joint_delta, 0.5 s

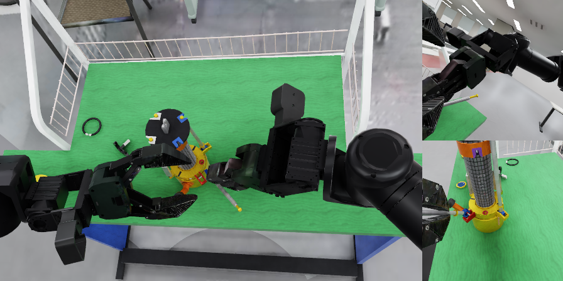R joints -39 -57 56 -107 -151 39 -46, 383 -64 143, 8 63 -77, -8 -76 -64, 7. L joints -59 60 -98 -118 -5 -19 8, 353 -55 248, 23 -97 -9, -53 -5 -85, 74. Camera 160 -200 874, 38 19 -91, 10 -98 -16

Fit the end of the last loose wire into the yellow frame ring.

R458556537529430477379493 L447537508572737388314501
